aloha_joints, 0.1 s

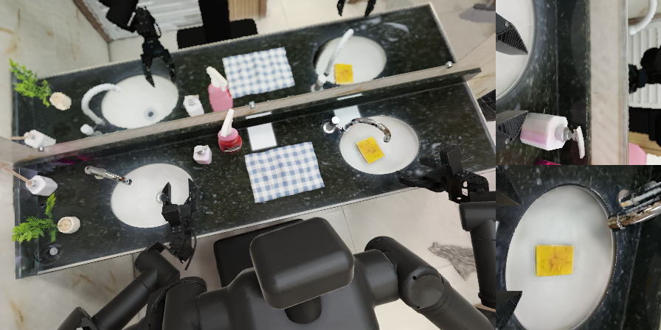R joints 63 -36 -64 -127 -34 50 44, 240 -545 96, 54 14 -83, 26 -96 0, 97. L joints 42 72 -15 -136 49 -11 48, 358 272 86, 91 -2 -41, -2 -100 0, 70. Camera 155 65 1029, 22 -5 -97, -21 -98 0
[0.726, 1.257, -0.270, -2.381, 0.861, -0.184, 0.837, 0.65, 1.095, -0.628, -1.120, -2.225, -0.591, 0.865, 0.771, 0.90]

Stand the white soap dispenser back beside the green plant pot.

[0.527, 1.148, -0.381, -2.318, 0.773, -0.066, 0.627, 0.70, 1.095, -0.628, -1.120, -2.225, -0.591, 0.865, 0.771, 0.89]
